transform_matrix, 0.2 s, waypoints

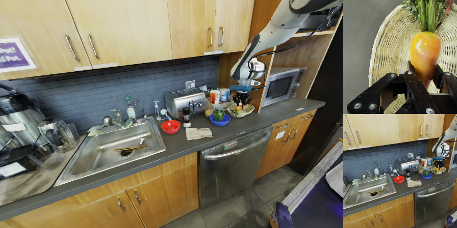R 545 -252 219, -2 9 -100, 99 16 -1, 29. Camera 75 560 600, 82 -37 -43, -46 -88 -12
matrix: -0.160 0.987 -0.024 0.545 0.983 0.162 0.087 -0.252 0.089 -0.010 -0.996 0.219; gripper: 0.029

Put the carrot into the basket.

matrix: -0.164 0.986 -0.014 0.552 0.984 0.165 0.071 -0.258 0.072 -0.002 -0.997 0.187; gripper: 0.001
